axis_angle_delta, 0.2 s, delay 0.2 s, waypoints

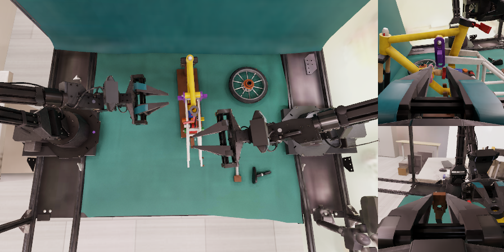R -76 -4 287, -10 100 0, 99 10 8, 19. L 65 89 228, 5 -100 3, -99 -6 -14, 21. Camera -150 25 793, 22 -2 -97, 0 -100 2

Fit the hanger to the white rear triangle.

right position: 1.0 -0.6 -1.4; rotation: 0.13 0.98 -0.14 10.0; gripper: 0.0
left position: -0.1 0.0 0.0; rotation: 0.42 -0.89 -0.18 0.3; gripper: 2.1
